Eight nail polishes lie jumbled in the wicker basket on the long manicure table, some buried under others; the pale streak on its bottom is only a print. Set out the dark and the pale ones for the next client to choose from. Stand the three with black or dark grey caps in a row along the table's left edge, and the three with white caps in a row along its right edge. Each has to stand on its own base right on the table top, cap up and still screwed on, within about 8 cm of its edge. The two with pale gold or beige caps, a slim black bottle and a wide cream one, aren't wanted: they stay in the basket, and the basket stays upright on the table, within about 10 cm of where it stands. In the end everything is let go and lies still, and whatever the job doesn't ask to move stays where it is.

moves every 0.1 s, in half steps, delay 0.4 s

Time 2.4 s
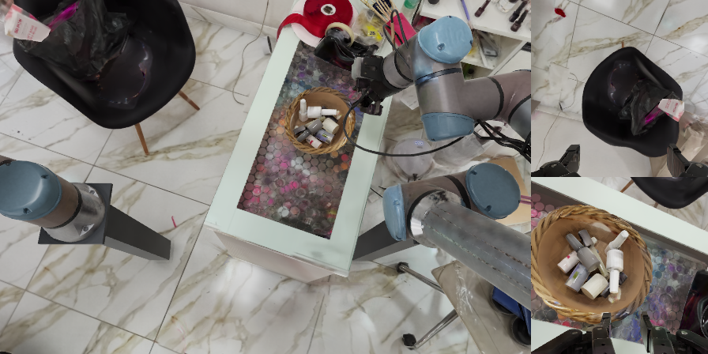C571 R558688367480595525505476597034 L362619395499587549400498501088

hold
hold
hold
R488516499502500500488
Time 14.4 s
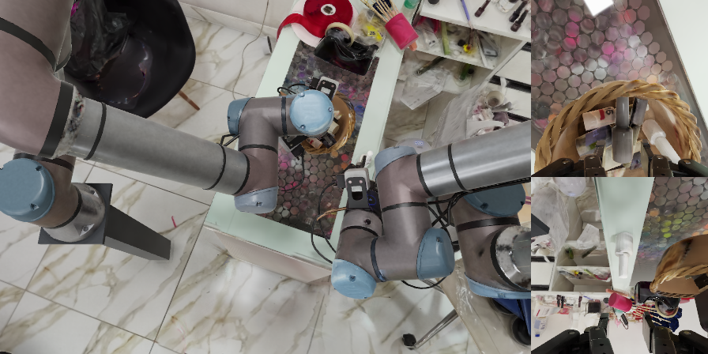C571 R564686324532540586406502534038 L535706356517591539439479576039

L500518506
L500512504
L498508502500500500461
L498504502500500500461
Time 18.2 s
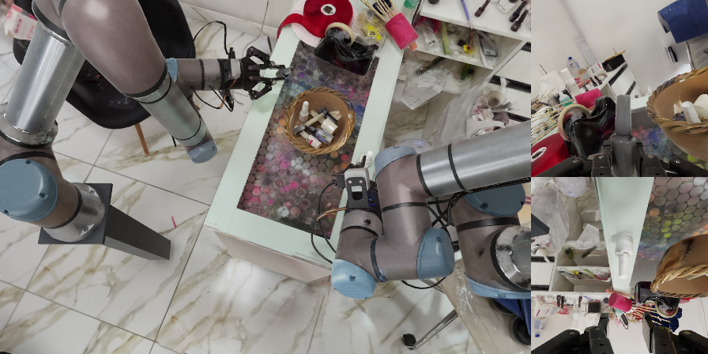C571 R564686324532540586406502534038 L513700393594528522510539409026

L490554508492500494490
L496532504
L500516502
L500506502
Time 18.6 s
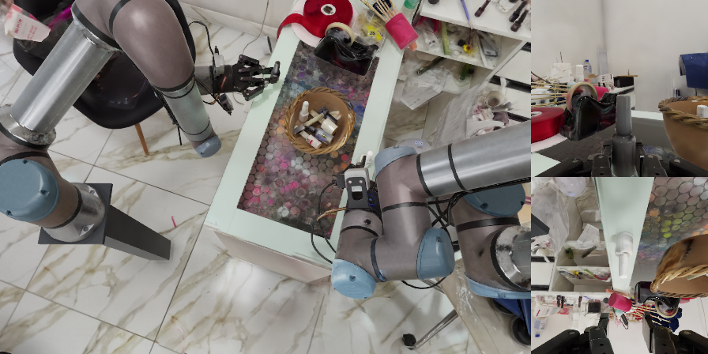C571 R564686324532540586406502534038 L509710397598514517517504402026

hold
hold
hold
hold
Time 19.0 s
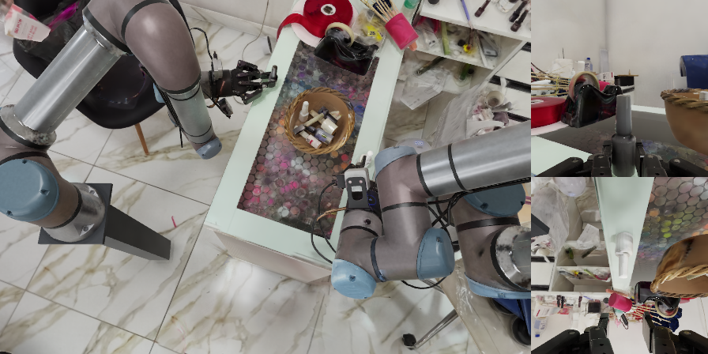C571 R564686324532540586406502534038 L508715398598512517517502401026

L502502500500500498490
L502506500500500496490
L500508500
L500508500500500494490
L500508500
L500506500
L500504500
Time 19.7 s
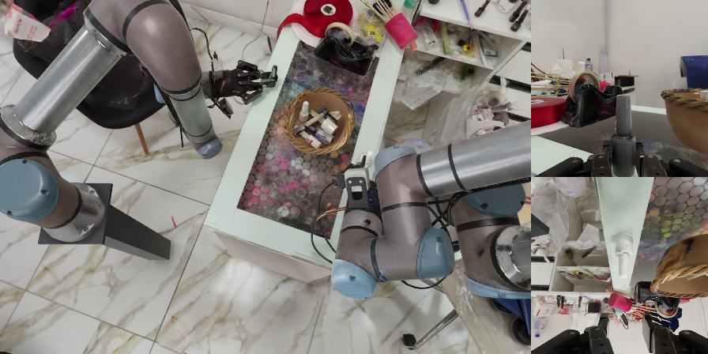C571 R564686324532540586406502534038 L508716398598512517517502401026

hold
L500502500500500500524
L500502500500500500524
R491500514498502502500 L500500500500500500524
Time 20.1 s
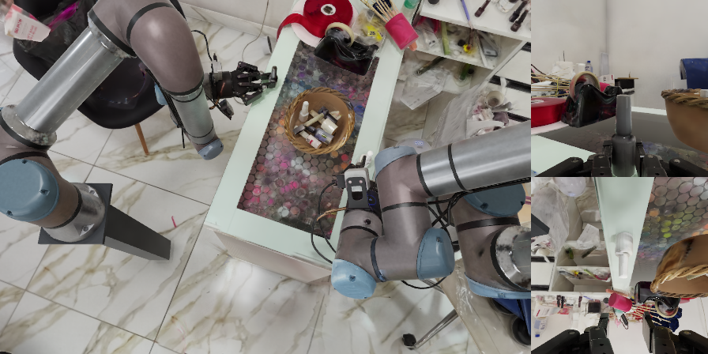C571 R564686324532540586406502534038 L508716398598510517517501401026

R481500529496504504500 L500500500500500500524
R463500556489522521500 L490488498500500500517
R448500579480540535500 L480478497
R440500589472566551500 L462446494
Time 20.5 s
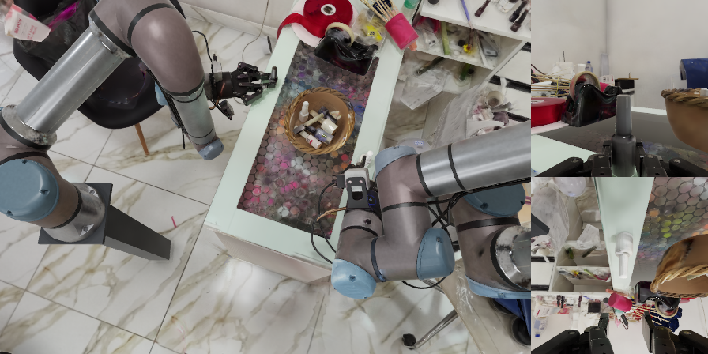C571 R564686324532540586406502534038 L508717398598509517517501401030

R434498593465588564500 L448414492
R434496593465604568500 L438382497500500506500
R436496589465616568500 L432358499498500510500
R436496587467626560500 L434358507495500528500
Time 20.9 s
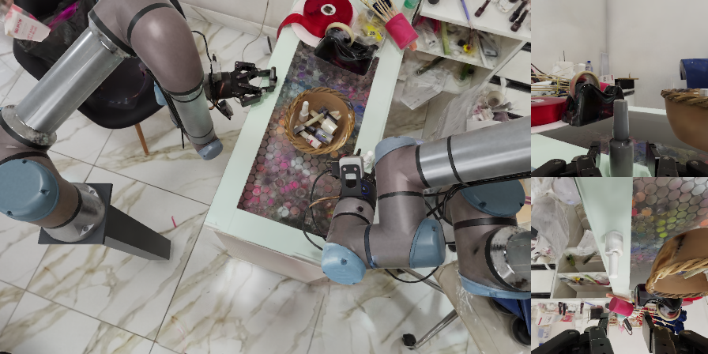C571 R560686329535545582409498541038 L507716398598509517517501401050

R438494585468632552500 L436364511492500544500
R438494583470638539500 L441380517491500556500
R438494583471642531500 L441394519489500565500
R440494581471644517500 L439408523487500569500
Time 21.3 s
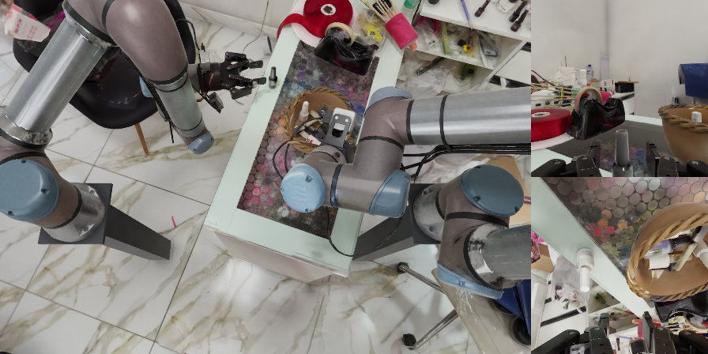C571 R552686340549567556435485574038 L501704398598511517517501401050

R438494581470644507500 L437418525487500571500
R438494583470644495500 L433424529487500571500
R436494583469644483500 L429428533487502571500
R430498591469634475500 L422430542487502573500
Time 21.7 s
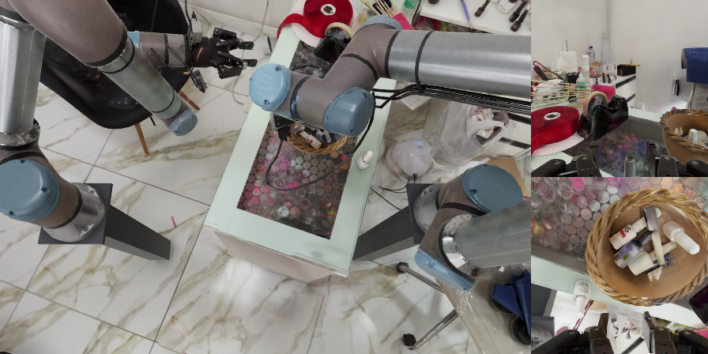C571 R544686349555582516488488599038 L494689400593532517517501401050

R427502600469624469500 L416432548487502575500
R434518591473594473500 L412440552489502565500
R442532581479566479500 L412448554491502554500
R464540550487540487500 L424462546494500536500
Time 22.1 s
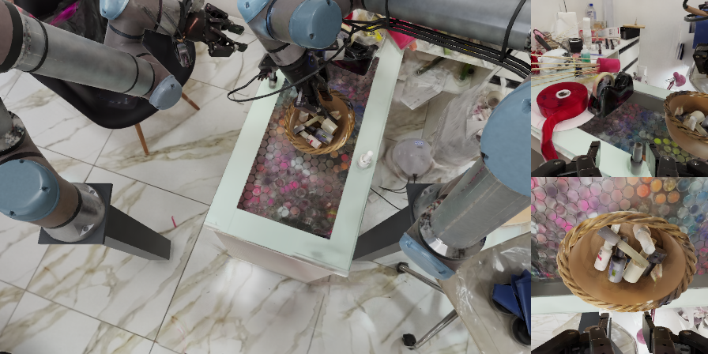C571 R537685359552581473546500589038 L487680405580558514517500401050

R481544525492522492500 L438474539497500524500
R492534508496510496500 L457484526499500512500
R498524500498506498500 L473490515500500506500
R500516500 L484492509
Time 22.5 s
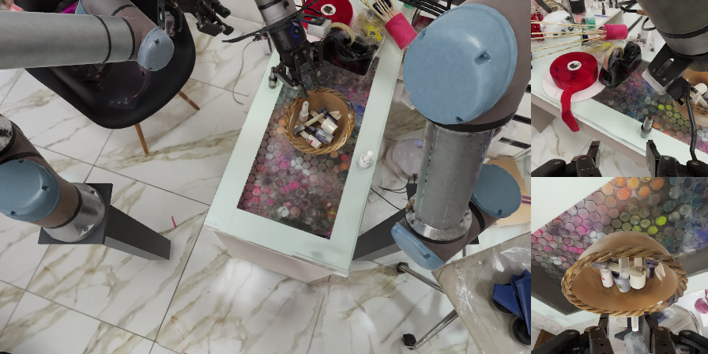C571 R529686370542571444579502562038 L478673411561578510516500401050

R502510498 L492494504
R502506500 L496496502
R500504500 L498496500
hold
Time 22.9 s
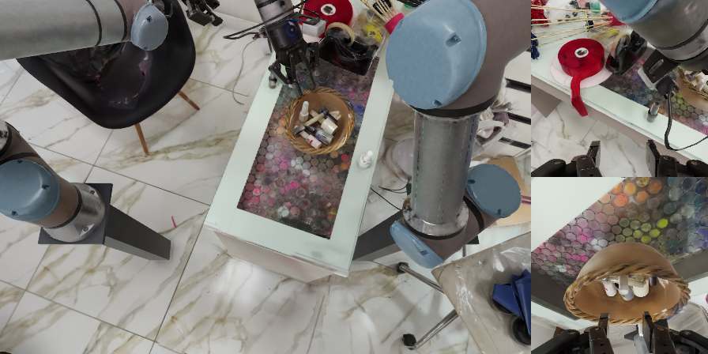C571 R527690372540569440582501557038 L472671415555583509516500401050

hold
hold
hold
hold
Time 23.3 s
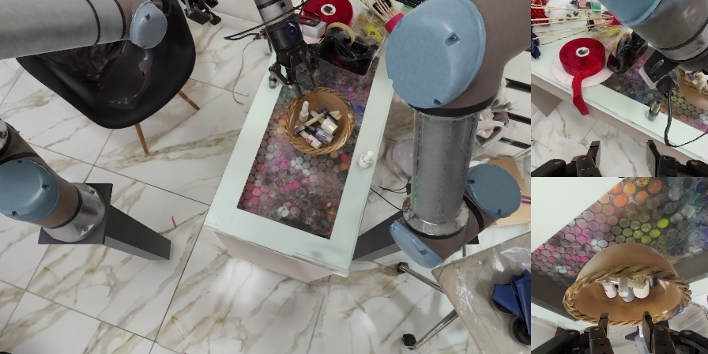C571 R527691372540569440583501556038 L471671415555583510516500401050

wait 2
R498518502502520498488
R496538504502540498488
R498552500502548498488
R502560494502548498490
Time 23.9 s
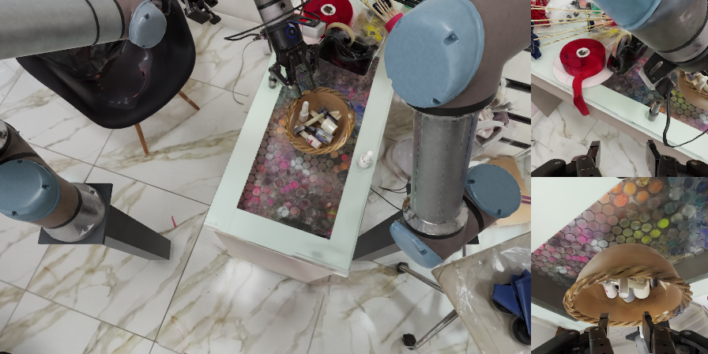C571 R527691372540569439583501556038 L471670415555583510516501401050

R503552488500536498493
R505542484500524498500
R507532482500514500500
R507524482500506500500
